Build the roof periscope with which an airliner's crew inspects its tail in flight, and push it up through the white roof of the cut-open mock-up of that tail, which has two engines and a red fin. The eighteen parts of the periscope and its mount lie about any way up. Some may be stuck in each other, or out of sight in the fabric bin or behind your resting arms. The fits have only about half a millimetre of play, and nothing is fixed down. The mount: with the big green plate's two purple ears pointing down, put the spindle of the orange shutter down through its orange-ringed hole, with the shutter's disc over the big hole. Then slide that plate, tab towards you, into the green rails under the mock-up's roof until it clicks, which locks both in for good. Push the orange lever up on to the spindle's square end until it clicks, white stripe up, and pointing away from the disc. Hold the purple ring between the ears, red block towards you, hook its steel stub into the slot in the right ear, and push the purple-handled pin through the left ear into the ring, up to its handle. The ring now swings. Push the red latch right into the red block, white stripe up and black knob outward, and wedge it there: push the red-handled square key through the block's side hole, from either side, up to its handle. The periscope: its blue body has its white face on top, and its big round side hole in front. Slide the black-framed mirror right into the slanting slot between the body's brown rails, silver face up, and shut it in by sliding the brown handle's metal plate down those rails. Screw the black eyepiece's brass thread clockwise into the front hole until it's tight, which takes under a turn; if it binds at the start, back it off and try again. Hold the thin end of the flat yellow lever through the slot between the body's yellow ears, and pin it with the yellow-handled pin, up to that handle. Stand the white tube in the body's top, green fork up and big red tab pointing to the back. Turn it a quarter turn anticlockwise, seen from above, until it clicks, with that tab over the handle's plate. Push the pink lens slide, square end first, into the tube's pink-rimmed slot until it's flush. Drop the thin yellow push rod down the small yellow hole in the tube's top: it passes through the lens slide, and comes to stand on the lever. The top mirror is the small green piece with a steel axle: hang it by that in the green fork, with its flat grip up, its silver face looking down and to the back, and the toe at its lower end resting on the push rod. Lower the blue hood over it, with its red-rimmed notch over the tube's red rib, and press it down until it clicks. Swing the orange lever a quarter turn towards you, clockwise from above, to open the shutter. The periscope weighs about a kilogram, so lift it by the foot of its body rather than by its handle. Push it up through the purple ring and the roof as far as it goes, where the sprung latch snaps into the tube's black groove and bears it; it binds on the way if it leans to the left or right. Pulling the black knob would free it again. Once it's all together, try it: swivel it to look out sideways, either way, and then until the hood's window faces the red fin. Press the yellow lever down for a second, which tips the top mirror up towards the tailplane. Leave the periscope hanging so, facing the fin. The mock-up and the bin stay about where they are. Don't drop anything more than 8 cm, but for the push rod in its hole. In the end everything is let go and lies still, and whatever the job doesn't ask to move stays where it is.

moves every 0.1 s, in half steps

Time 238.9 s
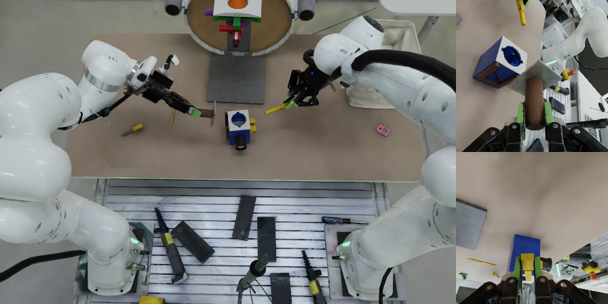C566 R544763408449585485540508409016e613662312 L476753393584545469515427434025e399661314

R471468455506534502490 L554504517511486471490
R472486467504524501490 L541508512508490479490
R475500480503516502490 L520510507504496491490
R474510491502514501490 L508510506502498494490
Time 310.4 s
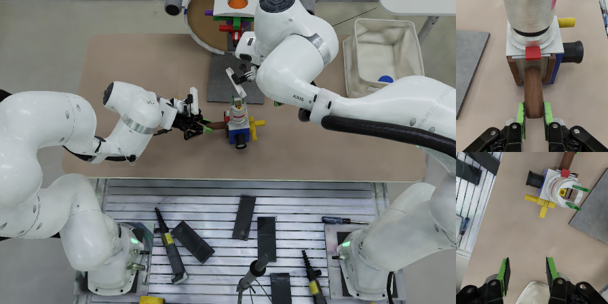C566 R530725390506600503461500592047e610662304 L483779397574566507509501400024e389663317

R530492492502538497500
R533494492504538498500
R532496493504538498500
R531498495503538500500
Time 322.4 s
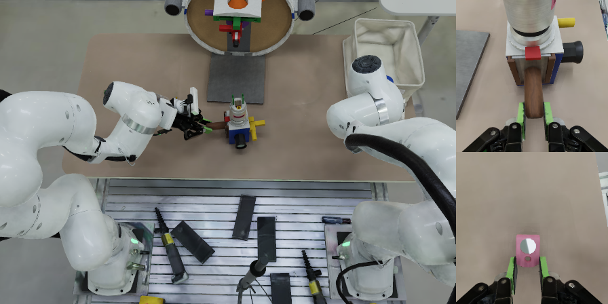C566 R604781390527596495480501402030e600665285 L483779397574566507509501400024e389663317

R455486470500478500490
R450488474500470500490
R453490479500478500490
R456486476500476500490
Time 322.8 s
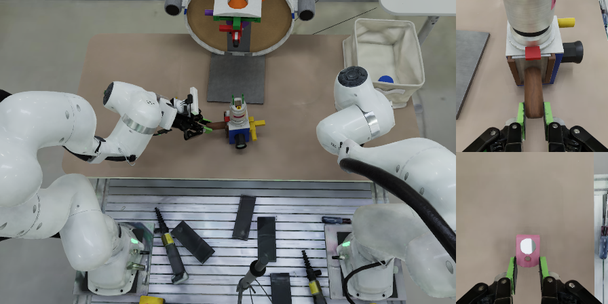C566 R596778385528596500496502400030e602668276 L483779397574566507509501400024e389663317

R449486478497468500490
R454488482499478502490
R456486479500478500490
R451486482500468500490
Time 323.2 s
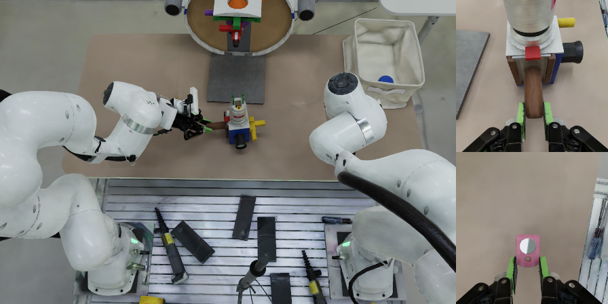C566 R588776382527596504515500401030e605670271 L483779397574566507509501400024e389663317

R453488484502478501490
R456488483500478500490
R450488487498468499490
R454490489500478500490
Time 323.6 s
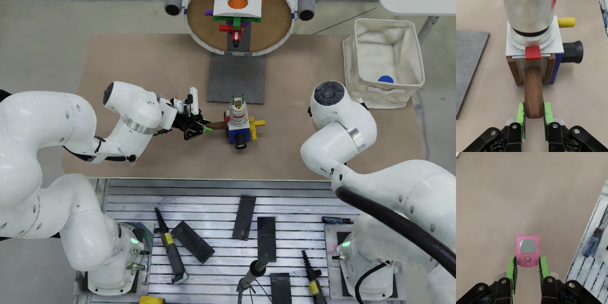C566 R577773379526596511536501407030e609671268 L483779397574566507509501400024e389663317

R456488486500480500490
R449484488499468502490
R426480484500462503490
R428482483500462500490
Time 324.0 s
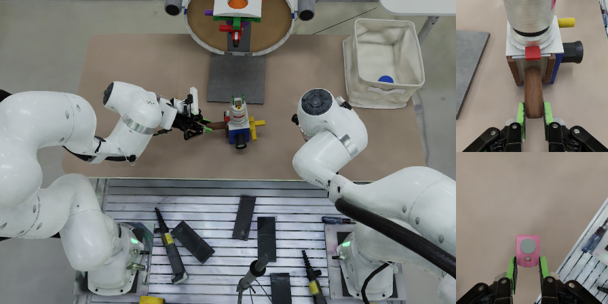C566 R565770376522596516555501416030e613672267 L483779397574566507509501400024e389663317

R434482490500462500490
R430482492500462500490
R430484492498462499490
R430484495498462499490
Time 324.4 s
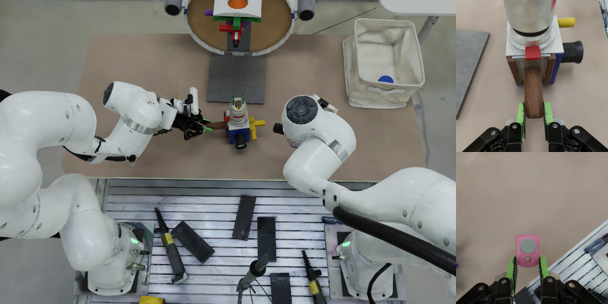C566 R550766373517596523579501438030e615670271 L483779397574566507509501400024e389663317

R431482500500462500490
R432482503500462500490
R432484503500462500490
R430484505500462500490
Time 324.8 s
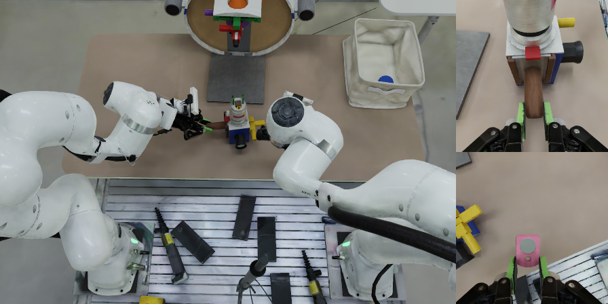C566 R537763373510596526591501459030e615668276 L483779397574566507509501400024e389663317

R430482509500462500490
R430482512498462499490
R430482516498462499490
R434484517500464500490
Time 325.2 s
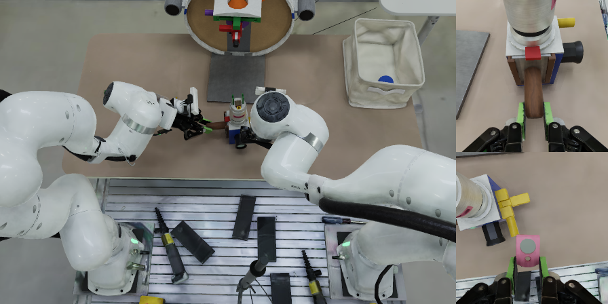C566 R522759376502596528600501490030e611665285 L483779397574566507509501400024e389663317

R459490510500478500490
R467492506500482500490
R464490509501478498490
R459488510500480500490
